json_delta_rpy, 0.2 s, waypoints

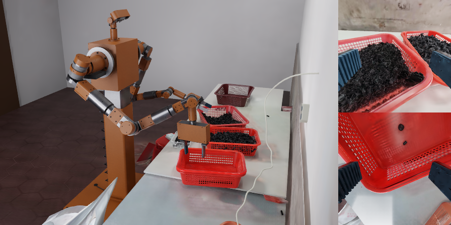R 564 -249 164, 8 1 -100, 98 -20 8, 88. L 470 393 178, 93 1 -36, 1 -100 2, 88. Camera 954 -1673 916, -33 88 -34, 94 35 0

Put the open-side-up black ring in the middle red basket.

{"right": {"position": {"x": -15.4, "y": -15.0, "z": 25.2}, "rotation": {"roll": 0.0, "pitch": -0.4, "yaw": -0.1}}}
